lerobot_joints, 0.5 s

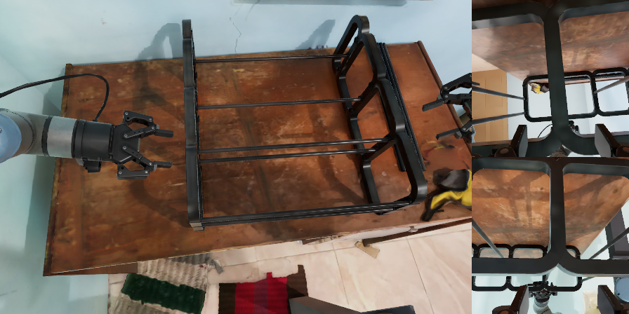R joints -114 -108 -97 -105 141 42, 445 -431 225, -6 86 -51, -100 -7 -1, 65. L joints -66 -105 -115 -106 34 -26, 460 127 170, -6 -94 -34, 99 -9 7, 66. Camera 207 42 728, 37 -9 -93, -12 -99 5
{"right_j1.pos": -114.5, "right_j2.pos": -107.9, "right_j3.pos": -97.0, "right_j4.pos": -104.5, "right_j5.pos": 140.7, "right_j6.pos": 42.4, "right_grip.pos": 74, "left_j1.pos": -65.6, "left_j2.pos": -104.7, "left_j3.pos": -115.1, "left_j4.pos": -105.6, "left_j5.pos": 34.1, "left_j6.pos": -25.9, "left_grip.pos": 75}

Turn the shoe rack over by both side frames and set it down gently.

{"right_j1.pos": -115.2, "right_j2.pos": -107.0, "right_j3.pos": -98.8, "right_j4.pos": -102.7, "right_j5.pos": 142.5, "right_j6.pos": 44.1, "right_grip.pos": 75, "left_j1.pos": -65.1, "left_j2.pos": -105.6, "left_j3.pos": -116.3, "left_j4.pos": -105.8, "left_j5.pos": 32.4, "left_j6.pos": -26.4, "left_grip.pos": 75}
